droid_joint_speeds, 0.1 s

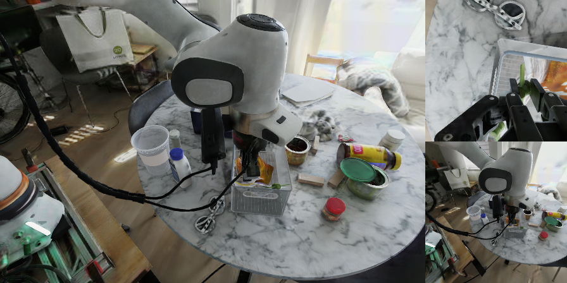R joints -28 17 -15 -119 8 136 -3, 436 -388 143, 0 1 -100, 70 71 1, 21. Camera 154 -572 571, 50 53 -69, 69 -72 -5

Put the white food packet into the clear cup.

[0.00, 0.00, 0.00, 0.00, 0.00, 0.00, 0.01, 1.00]
